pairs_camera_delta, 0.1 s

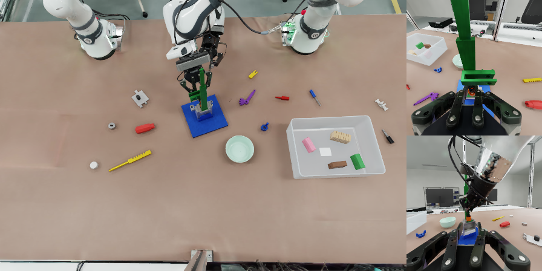R 3 -286 1050, -18 92 -36, -98 -16 9, 40. L -8 -157 981, 29 87 41, -93 35 -9, 19. Camera 1022, -4 -35 -94

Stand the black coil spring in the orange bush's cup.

L: position x=+0 y=-1 z=+2 rotation rx=+0.3 ry=-0.2 rz=-0.3 grip=-19
